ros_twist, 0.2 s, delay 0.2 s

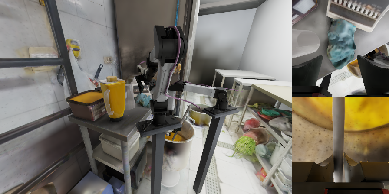R 260 -134 259, -2 -39 -92, 96 25 -13, 20. L 281 206 698, 62 17 -77, 27 -96 1, 86. Camera -411 456 929, 88 -32 -36, -34 -94 0

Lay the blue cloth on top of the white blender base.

right_twist: {linear: {x: -0.005, y: -0.002, z: 0.007}, angular: {x: 0.00, y: 0.00, z: 0.00}}
right_gripper: {position: 0.000}
left_twist: {linear: {x: 0.001, y: 0.001, z: 0.003}, angular: {x: -0.01, y: -0.01, z: 0.00}}
left_gripper: {position: 0.087}
